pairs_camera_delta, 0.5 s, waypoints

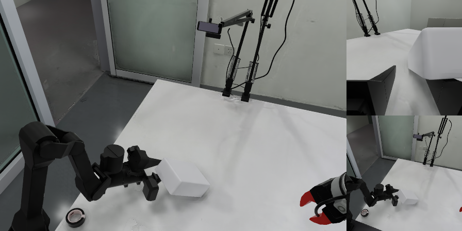R -34 172 929, 87 -7 49, 43 60 -68, 49. Camera 809, 3 -76 -65

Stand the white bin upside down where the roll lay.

position x=-17 y=+25 z=+10 rotation rx=-4.9 ry=-6.4 rz=+7.6 grip=+1
